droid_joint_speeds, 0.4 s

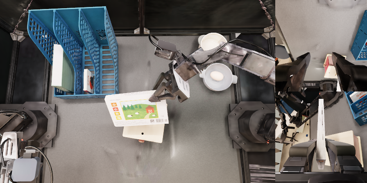R joints -32 -5 17 61 59 -34, 86 -33 278, -43 74 -52, 72 -7 -69, 15. L joints -44 -44 35 15 86 -44, -86 304 238, 0 -32 -95, 100 0 0, 46. Camera 15 -5 788, 17 3 -99, 0 -100 -3

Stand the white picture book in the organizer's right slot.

[0.66, -0.06, -0.33, -1.59, -0.75, 1.57, 1.00, 0.00, 0.00, 0.00, 0.00, 0.00, 0.00, 0.29]
